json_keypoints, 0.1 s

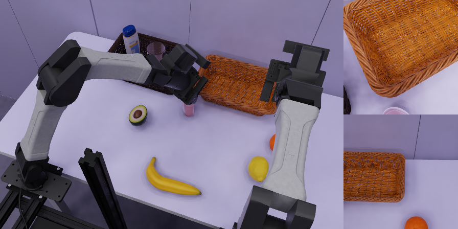R 341 -297 287, 76 2 -65, 3 -100 0, 74. L 418 -18 92, 58 -33 -74, -50 -87 -1, 55. Camera -271 -223 982, 55 21 -81, 35 -94 -1
{"right": {"points": [250.4, -299.6, 364.8, 340.1, -249.9, 286.7, 342.7, -343.9, 286.4]}, "left": {"points": [348.2, 21.2, 180.9, 399.7, -51.0, 91.7, 437.2, 14.5, 92.2]}}

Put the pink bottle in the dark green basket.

{"right": {"points": [250.5, -299.6, 364.8, 340.0, -249.9, 286.6, 342.6, -343.9, 286.3]}, "left": {"points": [355.0, 20.2, 188.3, 407.6, -54.8, 101.8, 446.4, 11.7, 102.0]}}
